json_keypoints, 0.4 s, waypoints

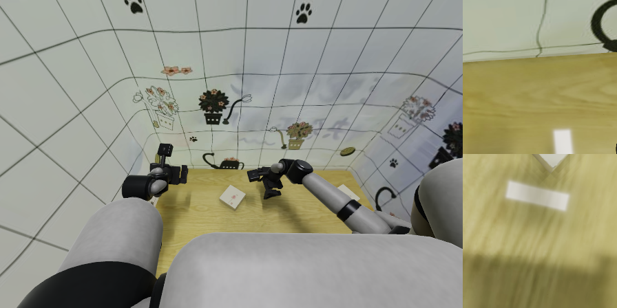R 456 -79 72, -4 30 -95, 98 18 1, 88. L 469 286 181, 75 -8 -66, -10 -100 2, 89. Base. Camera 63 58 704, 69 1 -72, 1 -100 0
{"right": {"points": [460.8, -114.8, 185.9, 402.3, -89.0, 70.9, 508.7, -69.2, 72.2]}, "left": {"points": [379.5, 296.2, 260.7, 463.7, 232.1, 182.2, 474.1, 340.6, 180.4]}, "base": [0.0, 0.0, 0.000]}

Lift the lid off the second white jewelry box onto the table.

{"right": {"points": [456.2, -240.6, 190.1, 397.4, -234.1, 72.1, 502.4, -201.3, 72.9]}, "left": {"points": [379.7, 296.1, 261.0, 463.9, 232.2, 182.4, 474.1, 340.7, 180.6]}}
